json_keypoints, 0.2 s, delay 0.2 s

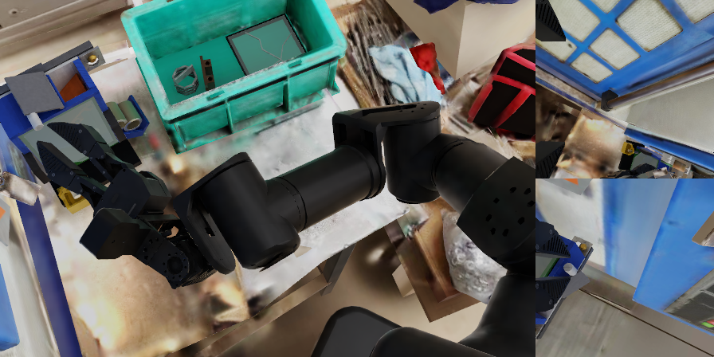R 584 -151 267, 97 -21 -9, -15 -90 41, 23. L 265 227 540, 56 -11 -82, -18 -98 1, 108. Camera 178 19 1032, 16 -31 -94, -88 -47 0
{"right": {"points": [466.9, -126.1, 278.5, 587.1, -131.5, 258.6, 580.5, -170.3, 276.3]}, "left": {"points": [197.6, 240.7, 638.3, 253.8, 164.5, 540.7, 276.2, 290.3, 539.1]}}

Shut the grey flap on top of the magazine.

{"right": {"points": [474.5, -127.9, 281.0, 594.7, -133.7, 262.1, 588.1, -171.9, 279.4]}}
